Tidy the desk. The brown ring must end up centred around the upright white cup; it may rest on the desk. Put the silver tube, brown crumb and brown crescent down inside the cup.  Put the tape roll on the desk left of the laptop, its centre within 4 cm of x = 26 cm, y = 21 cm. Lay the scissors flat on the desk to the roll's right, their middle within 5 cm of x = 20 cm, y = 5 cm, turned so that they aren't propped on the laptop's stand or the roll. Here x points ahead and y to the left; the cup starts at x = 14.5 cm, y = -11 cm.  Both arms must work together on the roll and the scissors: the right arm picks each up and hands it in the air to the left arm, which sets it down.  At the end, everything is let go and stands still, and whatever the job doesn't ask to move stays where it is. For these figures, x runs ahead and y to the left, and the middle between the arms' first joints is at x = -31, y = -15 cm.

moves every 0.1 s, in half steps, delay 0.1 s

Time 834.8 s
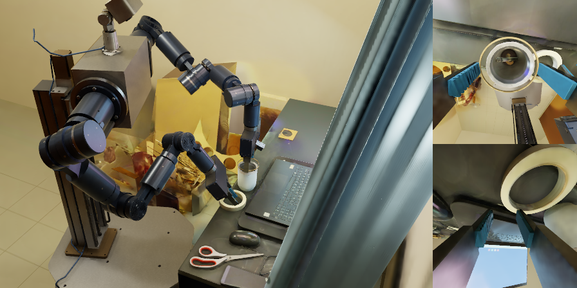C534 R521771553555584501497500600034e438736505 L534756587500600501473501404083e493682641

L500506498
hold
hold
hold
L498506498
L498512498
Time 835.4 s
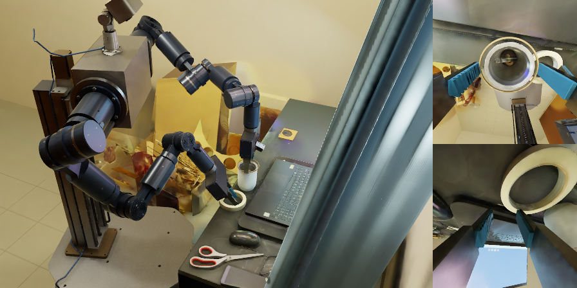C534 R521771553555584501497500600034e438736505 L534757587500600501473501404083e493682641

L498514498
L500516500
L500522500498500498500
L498528500497500494500
L496536502499500492500
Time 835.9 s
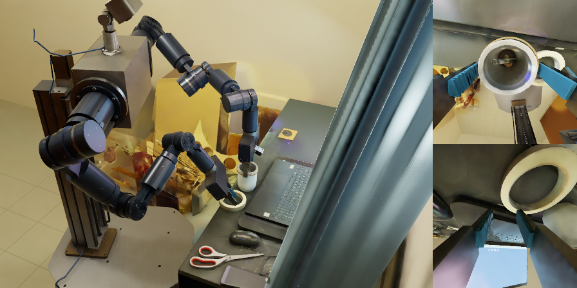C534 R521771553555584501497500600034e438736505 L534762585502600500472500404083e492686642

L496538504499500492500
L496538502497500490500
Re509496493 L498538502497500490500
R500514500e505500489 L498538502497500492500
R498530500 L498534502497500492500e479548508
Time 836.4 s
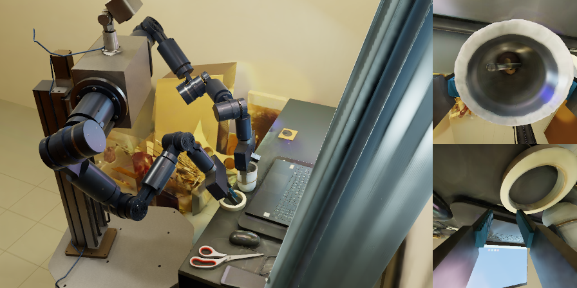C534 R521772553555584501497500600034e438736504 L533772586511599498472501404083e491699647

R496532500 L498530502e478536500
R498530498 L498528502
R498530500 L498514500500500500514
R498528500 L498502500500500500509
R500514500500500500472
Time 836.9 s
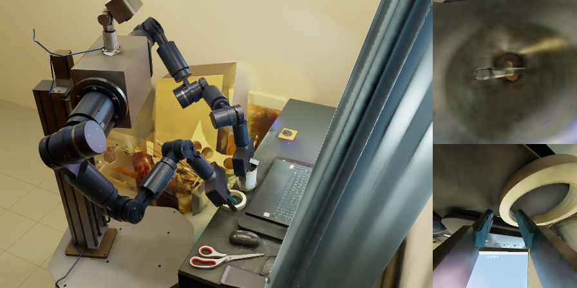C534 R521780553554584501497500600034e436737502 L533778587513599497472501404091e488705648

R500504500500500500472
R500500500500500500490 L502476500e495498492
R500500500500502500492 L502452498e499490490
R500500500500502502492 L502430498
R498500500500500502492 L504416500
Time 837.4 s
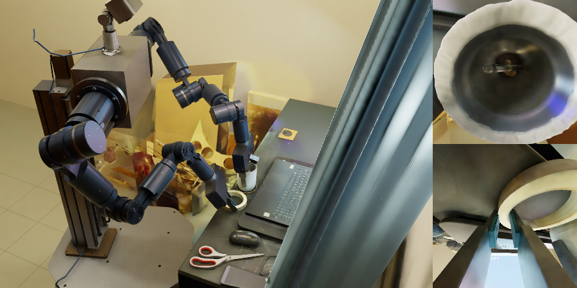C534 R521781553555584501498500600015e436737502 L533771587513599497472501404092e488704647

R497478494 L504412498
R499456490 L504412498
R500426484 L497416512495478511488
R500404480 L490422525490458521488
R498392480 L487442531487448527481e527472527
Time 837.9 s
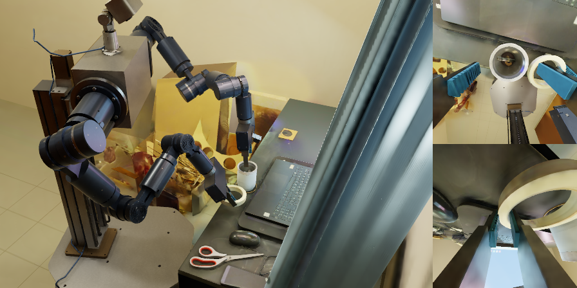C534 R520769549554584500497501600015e439736503 L533748588508600496484497401083e492695646

R500388480502498500490 L484460536485440532484e528490541
R516404516502474500490 L484468540487440531480
R530420555502452500490 L482470538485440532483
R538456581502440500490 L484470538485440532480
R542488598502434500490 L484472540485440532483e505532548
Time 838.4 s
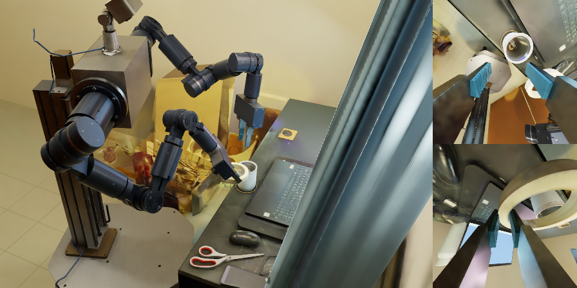C534 R524745554552584515472501596015e453727505 L528736597486597479544487411045e495695654

R542496600502434500490 L482472538485440532495e503538552
R540498600500432500490 L484472538485440532500
R540496596500434500490 L478488520485444530500
R540494594502438502490 L472502503487448527500
R531496571502454502490 L474520483491470515500e480544520
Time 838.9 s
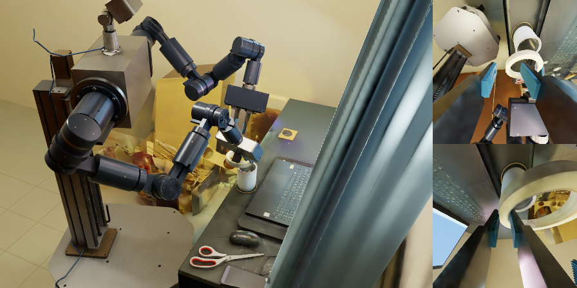C534 R536745581532585543419501558015e467714506 L523731605478586455588497452035e493706663

R520496554502468502490 L479534468498494504500e490528525
R509496529500482502490 L488522483
R501494508 L498504496
R498496502
R496498502
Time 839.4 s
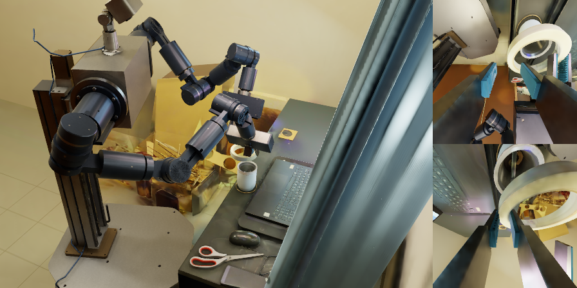C534 R540745590522584549408500540015e473703510 L519735601477585452591501459035e490712665

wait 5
L499514492
L499528486
L496532484
L494532484e493516513
L492528485e493514513
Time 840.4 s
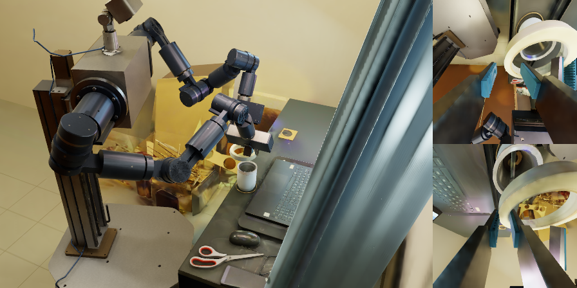C534 R539744590522584549408500540015e473703510 L519740598478584451591501459035e488714665

L493528487
L495514492500500500471
L500502498500500500471
L500500500500500500489
L500502500500500500492
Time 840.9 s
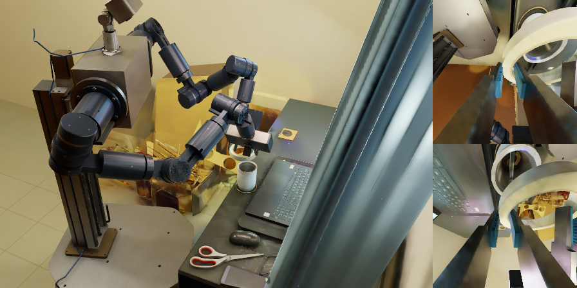C534 R539745591521584549408500540015e473703510 L518745596477584451591501460016e487716666

L500502500500500500492
L500500502500500500492e503500510
Le503500510
hold
hold
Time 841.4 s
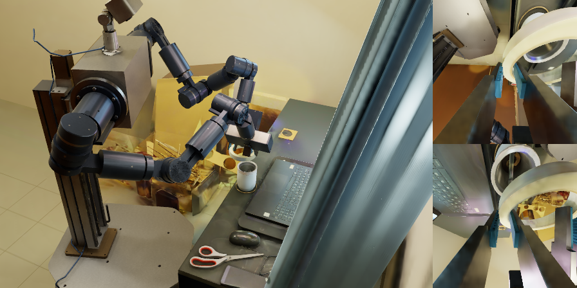C534 R539745590521585549408499540015e473703511 L517745596477584451591501459016e487716666

hold
R500500500500500500525
R502500500500500500525
R502500500500500500511
hold
R495480488
R490460477
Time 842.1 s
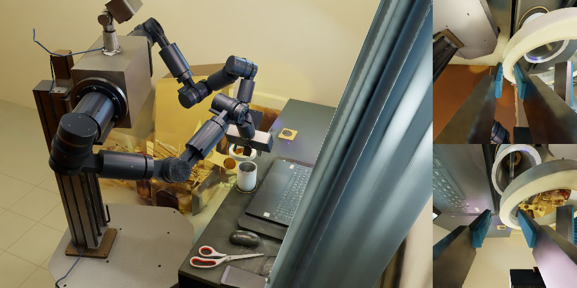C534 R539743590521584550408500539039e473703510 L517745596477584451591501459016e487716667

R485452453498492498500
R479450436498482496500
R477488416493458495500 L514504517500496498490
R478524400487438491500 L528508533500492500490
R481536395487436491500 L544514554500486500490
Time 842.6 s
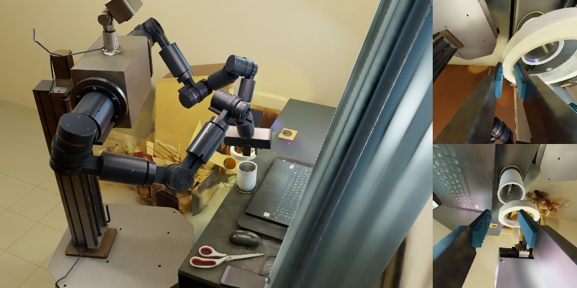C534 R533736574512586550401506514039e476702499 L519746598478584451592501461016e488716669

R480538400489434493500 L555518571500482500490
R480538398487436493500 L562520580500480500490
R480536398487436491500 L565522584500480500490
R480538400487434491500 L567522586500480500490
R482538397487434493500e502494484 L567520586500478500490
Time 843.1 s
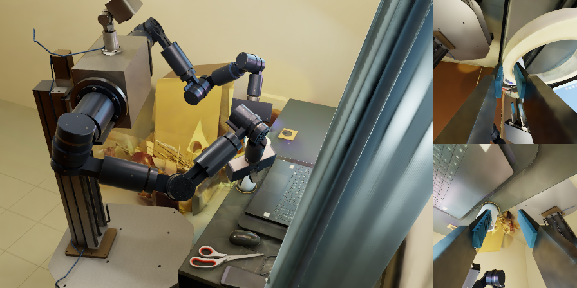C534 R527746546490591539415513449039e478700486 L535751618487584448597501478016e489718681

R482538397487434493500e499500486 L567520586500478500490
R480538400487436491500 L567520584500480500490
R480538398487436491500 L565524582500480500490
R480540398487434491500 L560528578500482500490
R480540398487434491500 L547540566500486500490
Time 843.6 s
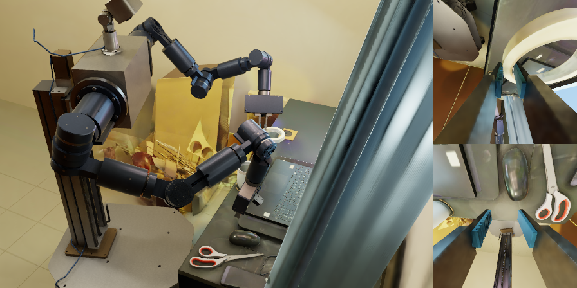C534 R522757519480596517466509406039e477700479 L553757641497584446600501497016e491715693

R480540398487434491500 L538550554500490500490
R484552419489448493500e471536471 L526556542
R488566439491464495500e470540481 L517560532
R493564469496482498500 L513552525
R497558490 L510544519
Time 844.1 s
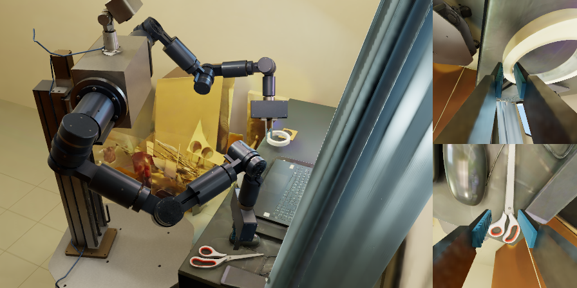C534 R518771497483598498515500401039e471708470 L561772653500584446600501502015e492712699

R500532498 L505524510
R500506500 L500506504
hold
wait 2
R500514498 L502510504
R499526494 L503520508
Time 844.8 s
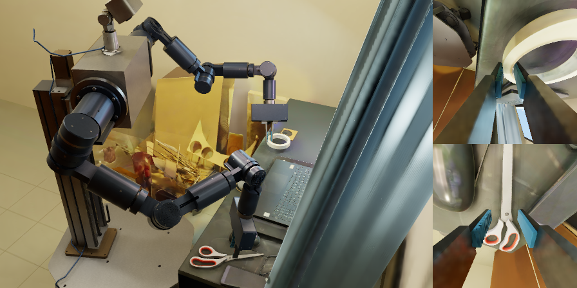C534 R518777496482598497515500401039e469710470 L562777656500584446600501502015e492712699

R499528494 L501520506
R500528496 L500518502
R500514500500502500469 L500508500500498500519
R500502500500502500469 L500500500500498500519
R500500500500500500488 L500502500500500500508
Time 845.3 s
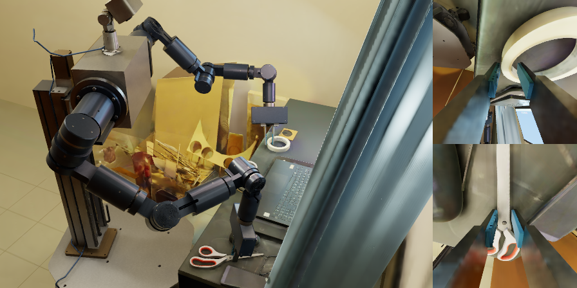C534 R518782495482598497515500401020e468711470 L562780657501584446600501503030e492712700

R500500500500500500489
R500500500500500500489e503492490 L500476500
R500500500500500500489e503490490 L500454500
R500476500 L497428494502502500500
R500450500 L493406487504504500500
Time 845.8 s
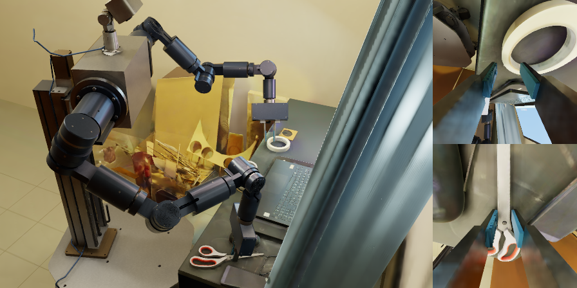C534 R518782495482598497515500401020e469710470 L562773656501584446600501503034e493711699

R501428508500506500490 L484408459510510497506
R501414514500512500490 L473418436514514497506
R504418542500532500490 L466430419518518496509
R505426568500552500490 L463442411520520496508
R505442586500560500490 L463444409520520498512
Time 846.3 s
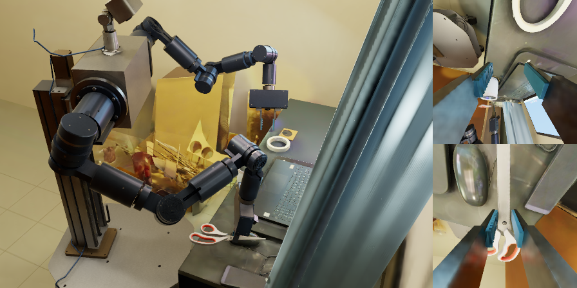C534 R518762501482598500493499400020e473705472 L556751642497590457600499492047e497707691

R507456592500568498490 L463444409522520498511
R507466594500568498490e508502561 L462442407522522496500
R509472592500568500490e507504566 L462442407520522496500
R511478593502568500490 L463452409518518496500
R513482593500568498490 L465464411516516496500e495446412
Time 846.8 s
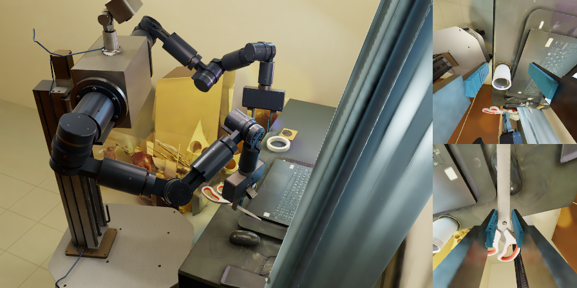C534 R520752526486598511432499427020e476703487 L546736617494597477596500473059e501694671

R513486591500570498490 L470500423510512497500
R515490591500570500490 L475530434506506499500
R517494589500568500490 L481542452
R517496589500568498490 L486540463
R519496587500566498490 L492522483
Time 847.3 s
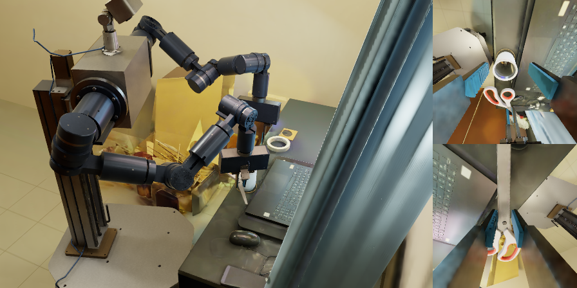C534 R524749550497599516401499489020e476702503 L539740599494599485594501466059e499689656

R517498585500564498490 L498504496
R513498567500548498490 Le510494515
R511498549500534498490 Le510492517
R507498525500518498490
R503496506
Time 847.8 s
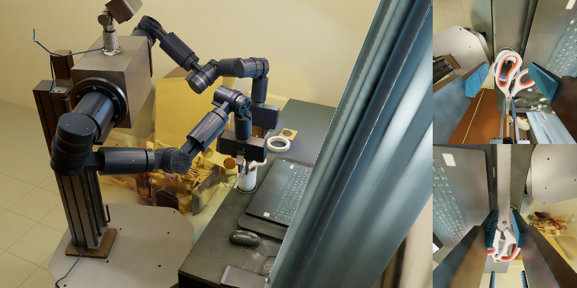C534 R528749568505599516407499536020e473699516 L538742598493599485594501466059e499689656

hold
hold
hold
hold
hold
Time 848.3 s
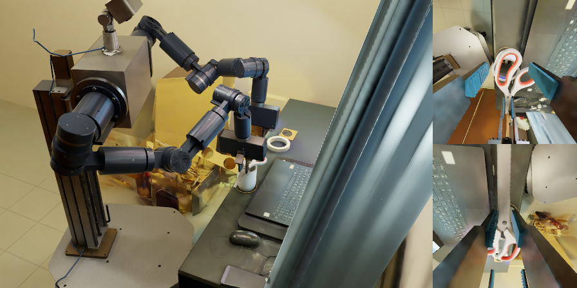C534 R528749568506599515407500537020e473699517 L538742598493599485594501466059e499689656

hold
hold
L502512504500504500500
L507524505500506500500
L506526503
L502524502500504500500
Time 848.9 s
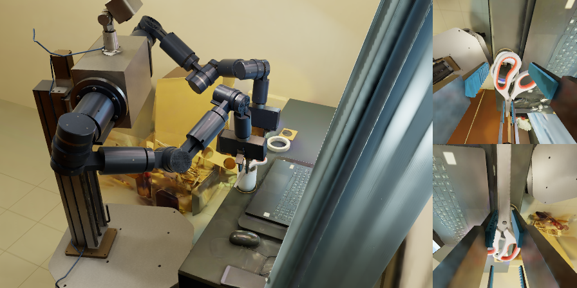C534 R528749568506599515407500537020e473698517 L539744598493599485593501464059e499690657

L500524502
L500524502
L500512500500500500472
L500502500500500500472e507496511
L500500500500500500487e507494513
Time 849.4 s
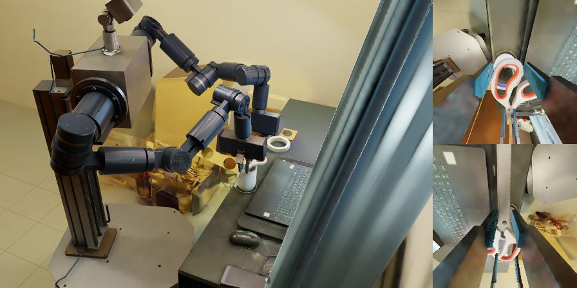C534 R528749568506599515407500537020e473698517 L539750599493599485593501462044e499692658

L500502502500500500487
L500502500500500500487
hold
hold
hold
R500500500500500500519
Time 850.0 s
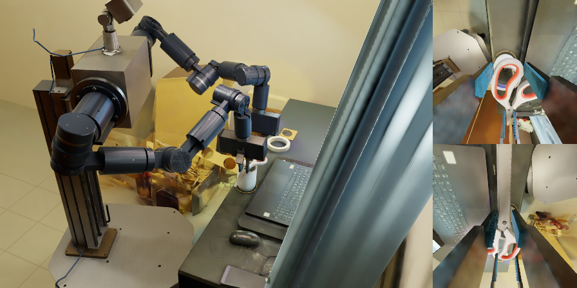C534 R528749568506599515407500537020e473698517 L539750599493599485593501462044e499691659

R500500500500500500519
R500500500500500500507
hold
R498478496e513486485
R497454492e518476482
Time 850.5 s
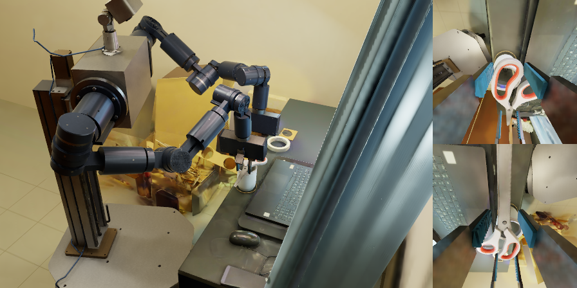C534 R528748568506599516407500537039e474698516 L539750599493599485593501462044e500691659

R491438475500500500509
R484430461500500500509
R473460428500500500531 L504500524500496500490
R464492401500500500529 L509498547500492500490e511518547
R461508393500500502527 L514500577500488500490e511528567
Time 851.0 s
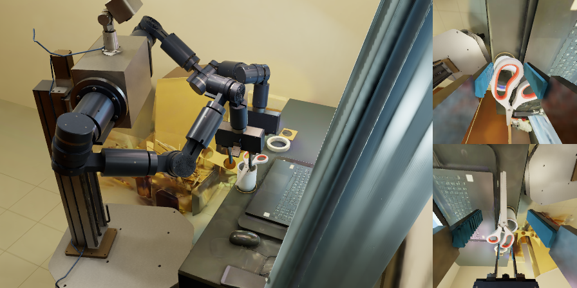C534 R523734556507599516407501536071e477698508 L540749602494599484593500464044e500693663

R460510400500500502515 L518502601500486500490
R468508423 L521504610502482500490
R478506442e493520446 L522502614502482500490
R489504471e498506460 L522502614500482500490
R497502492 L522502616500482500490
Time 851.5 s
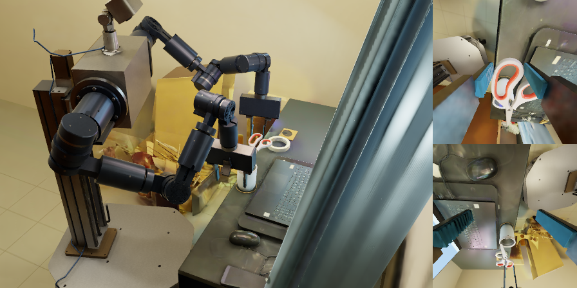C534 R515736535506599516407500537093e474708493 L545749629496599484598500479044e501700682

L519514607500484500490
L518526597500484500490
Re504494483 L510552561500490500490e477534530
Re504492479 L505572528e475540509
L499578508
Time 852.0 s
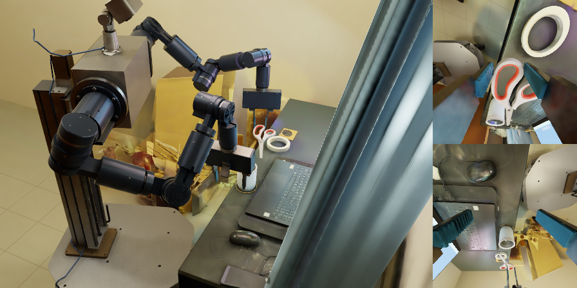C534 R515736534505599516407499536093e474707490 L550758653498599484600500491044e497707698

L498578502
L498568502
L498558502
Re502494484 L500530500
Re503494486 L500506500
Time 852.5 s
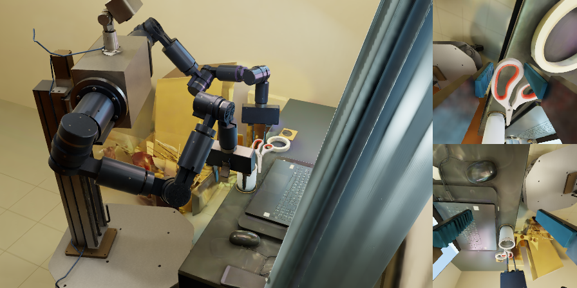C534 R515736534505599516407499536093e474707489 L549775653498599483600501491044e492714698

hold
hold
hold
L500514504
L501528510
L501530508
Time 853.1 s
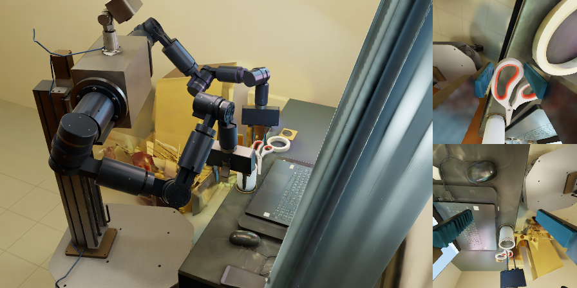C534 R515736534505599516407499536093e475706488 L550777653498599483600500491044e491715698

L500528504
L500516500500502500514
L500502500500502500512
hold
L500502500
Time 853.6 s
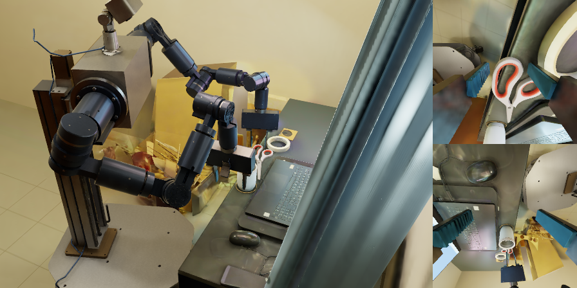C534 R515736534505599516407499537093e475706488 L549782654498599483600500490056e490716698

L500482500
L500462500
L498444502
L496430504
L488424517500500500519
